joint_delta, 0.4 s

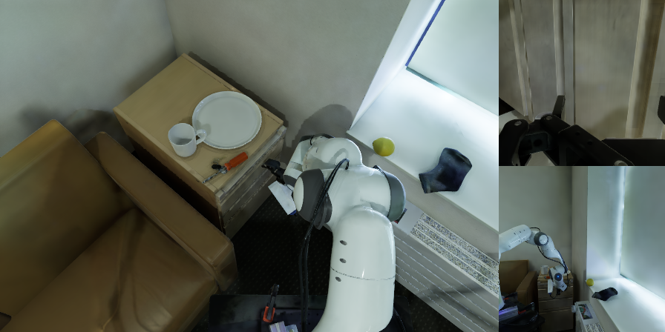R joints -2 62 7 -98 115 150 -72, 639 127 98, 47 56 -68, 44 52 74, 88. Camera 52 188 1330, 45 1 -89, 2 -100 0

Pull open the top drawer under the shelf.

R480582503559527414442501
